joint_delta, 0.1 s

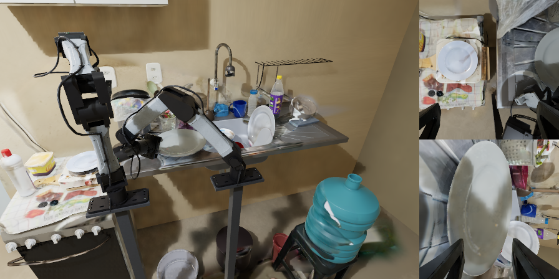R joints 71 132 94 -78 59 36, 254 59 78, 74 -49 -46, 32 -34 88, 50. L joints 13 77 98 -84 6 12, 273 276 318, 46 0 -89, -1 -100 -1, 98. Camera -638 75 608, 83 -24 -50, -28 -96 0

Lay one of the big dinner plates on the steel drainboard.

R423464535398351500499
